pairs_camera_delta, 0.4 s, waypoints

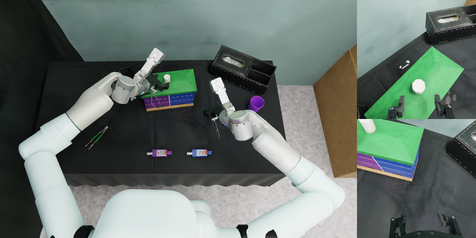R 140 -46 1071, -24 -26 94, 92 -36 13, 55. L -72 -160 1087, 44 -25 86, 79 57 -23, 55. Camera 1177, -1 -37 -93

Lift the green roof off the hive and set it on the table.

R: position x=-1 y=-1 z=-1 rotation rx=+0.1 ry=+0.0 rz=+0.0 grip=+1 | L: position x=+20 y=-13 z=+40 rotation rx=+0.0 ry=-0.1 rz=-0.5 grip=+1
